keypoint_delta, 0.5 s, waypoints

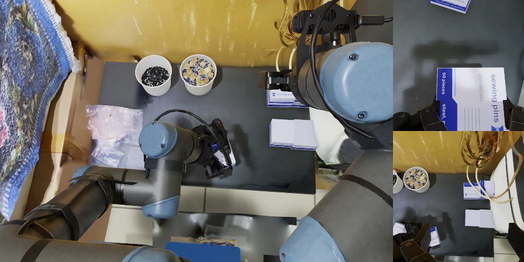R 163 586 290, 3 89 45, 100 -2 -3, 88. L 37 971 256, 45 88 12, 27 -1 -96, 61. Camera 1028, -3 95 32, 100 3 0

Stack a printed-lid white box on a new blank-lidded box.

L518483516489501536514500459
